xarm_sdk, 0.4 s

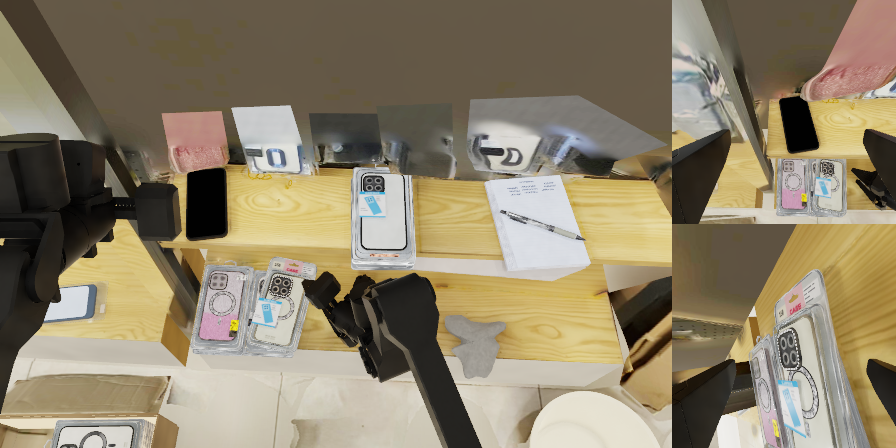R 401 8 79, 60 65 -46, -24 -41 -88, 86. L 352 229 543, 77 -1 -64, -2 -100 -1, 86. Camera -1 -49 1100, 49 2 -87, 2 -100 -1
right.set_servo_cartesian([401.1, 8.4, 78.5, -117.7, -5.4, -40.2])
right.set_gripper_position(850)
left.set_servo_cartesian([352.1, 229.3, 543.0, -179.6, -50.2, -1.5])
left.set_gripper_position(850)

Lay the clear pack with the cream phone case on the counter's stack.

right.set_servo_cartesian([405.5, 11.4, 75.6, -117.8, -5.6, -40.5])
left.set_servo_cartesian([352.0, 229.2, 543.2, -179.6, -50.2, -1.5])
